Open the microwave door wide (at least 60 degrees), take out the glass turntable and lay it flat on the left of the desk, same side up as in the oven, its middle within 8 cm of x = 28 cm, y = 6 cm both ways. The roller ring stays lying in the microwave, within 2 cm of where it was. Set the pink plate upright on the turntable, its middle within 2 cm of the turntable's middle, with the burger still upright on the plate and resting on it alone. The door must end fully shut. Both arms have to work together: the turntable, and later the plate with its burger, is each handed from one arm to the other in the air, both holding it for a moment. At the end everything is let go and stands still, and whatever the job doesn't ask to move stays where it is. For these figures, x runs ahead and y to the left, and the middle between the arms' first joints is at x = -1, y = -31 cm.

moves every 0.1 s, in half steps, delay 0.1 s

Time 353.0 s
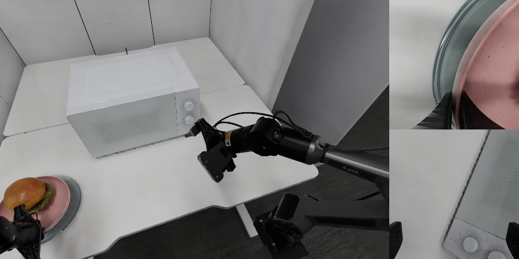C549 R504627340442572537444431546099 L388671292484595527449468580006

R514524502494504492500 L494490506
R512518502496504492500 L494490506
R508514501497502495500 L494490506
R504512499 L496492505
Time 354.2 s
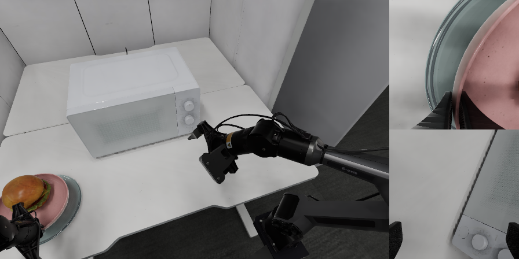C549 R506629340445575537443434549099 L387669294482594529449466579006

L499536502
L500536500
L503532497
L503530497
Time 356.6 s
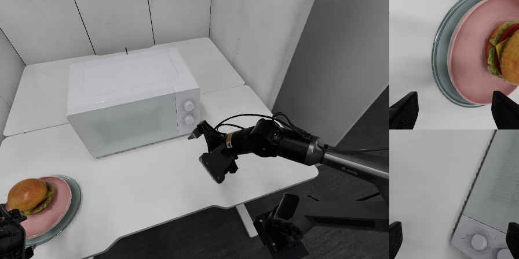C549 R506629340445575537443434548099 L392645286474588541453452574086

L506448487512500510513
L502480494
L500486500
L499486502
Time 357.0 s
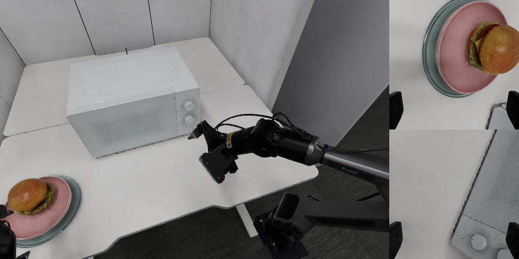C549 R506629340445575537443434548099 L392640284471585544455447572099

L499486502
L499488502
L499492502
L500496500
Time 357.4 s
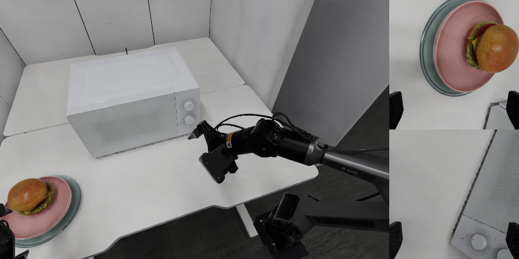C549 R506629340445575537443434548099 L392639285470584545456446571099

hold
hold
hold
hold
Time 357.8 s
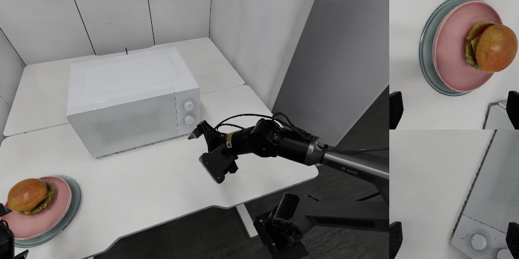C549 R506629340445575537443434548099 L392638284470584545456446571099

hold
hold
hold
hold
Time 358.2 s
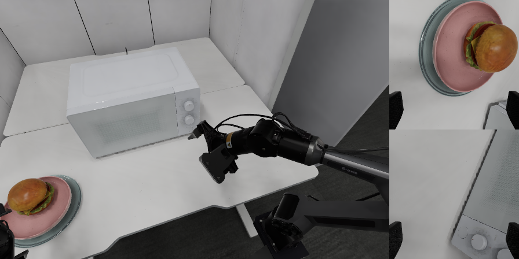C549 R506629340445575537443434548099 L392638284470584545456446571099

hold
hold
hold
hold
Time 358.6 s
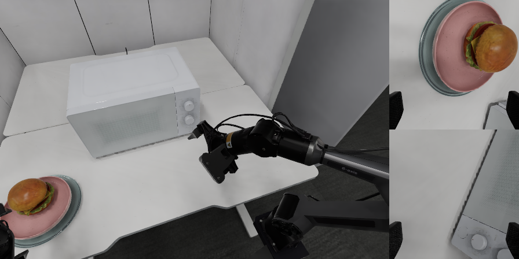C549 R506629340445575537443434548099 L392638284470584545456446571099

hold
hold
hold
hold
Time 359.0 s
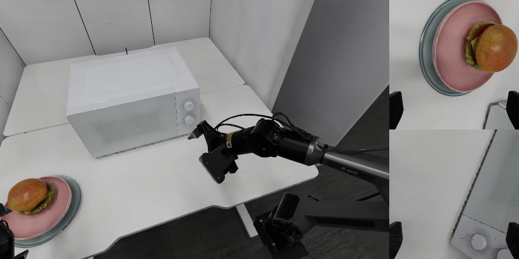C549 R506629340445575537443434548099 L392638284470584545456446571099

done
